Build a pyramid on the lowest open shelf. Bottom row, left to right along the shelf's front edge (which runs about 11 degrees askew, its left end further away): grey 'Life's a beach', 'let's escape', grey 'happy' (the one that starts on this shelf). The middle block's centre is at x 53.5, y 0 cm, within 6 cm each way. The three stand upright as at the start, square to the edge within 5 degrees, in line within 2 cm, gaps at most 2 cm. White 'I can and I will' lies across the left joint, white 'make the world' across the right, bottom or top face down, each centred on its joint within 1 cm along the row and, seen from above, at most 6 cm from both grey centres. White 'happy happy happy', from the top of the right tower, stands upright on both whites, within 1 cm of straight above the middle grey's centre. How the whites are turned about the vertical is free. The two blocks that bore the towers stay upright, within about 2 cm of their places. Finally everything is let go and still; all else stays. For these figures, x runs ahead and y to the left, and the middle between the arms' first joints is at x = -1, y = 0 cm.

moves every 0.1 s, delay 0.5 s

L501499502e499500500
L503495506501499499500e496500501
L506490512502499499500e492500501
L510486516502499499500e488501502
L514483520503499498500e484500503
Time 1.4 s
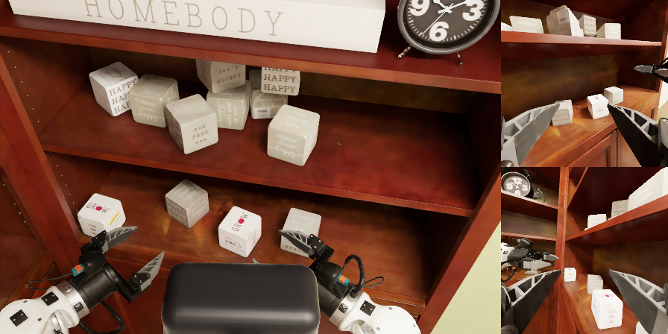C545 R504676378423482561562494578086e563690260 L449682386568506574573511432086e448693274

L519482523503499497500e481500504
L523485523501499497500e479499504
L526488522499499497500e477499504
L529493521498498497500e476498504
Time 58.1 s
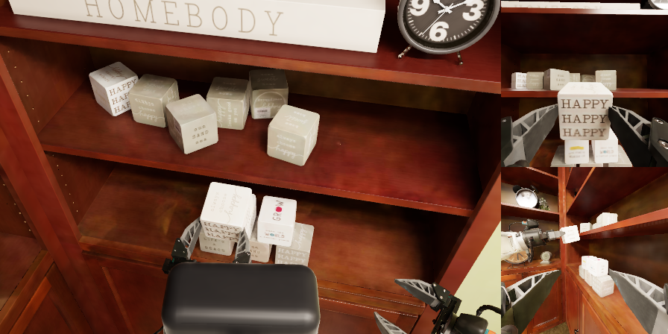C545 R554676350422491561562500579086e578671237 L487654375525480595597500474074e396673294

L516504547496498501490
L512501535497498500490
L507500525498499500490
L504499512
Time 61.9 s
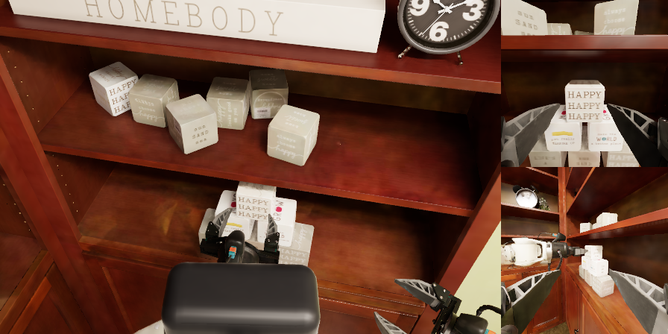C545 R554676350422491561562500579086e578671237 L498673395522502597597499478085e412683302

hold
hold
hold
hold
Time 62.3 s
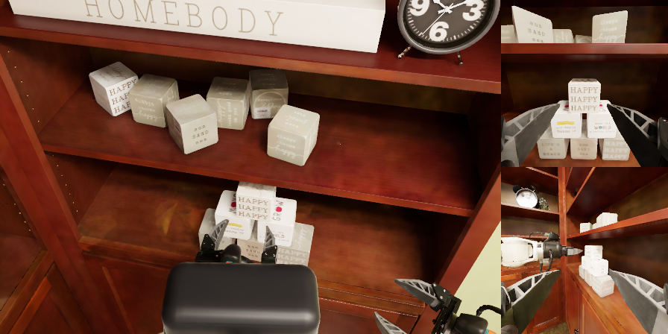C545 R554676350422491561562500579086e578671237 L497673390523503597597499477085e410683299

hold
hold
hold
hold
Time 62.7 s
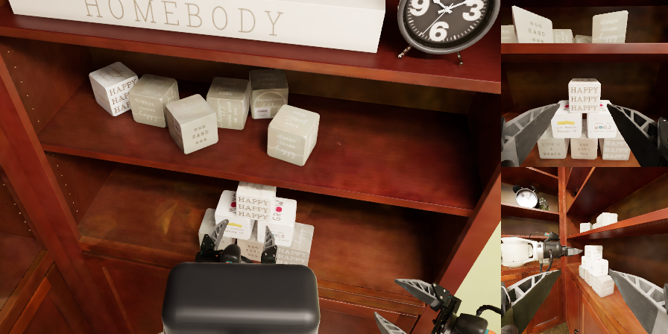C545 R554676350422491561562500579086e578671237 L497673390523503597597499477085e410683299

hold
hold
hold
hold
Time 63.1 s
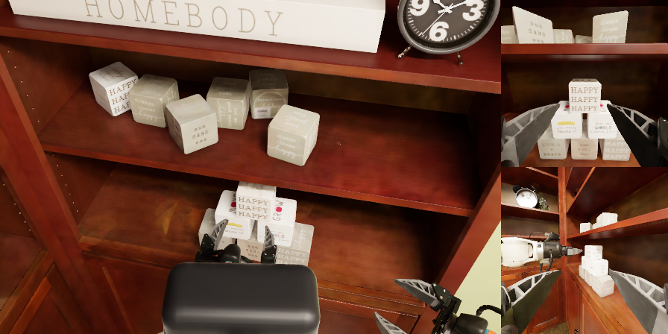C545 R554676350422491561562500579086e578671237 L497673390523502597597499477085e410683299

done
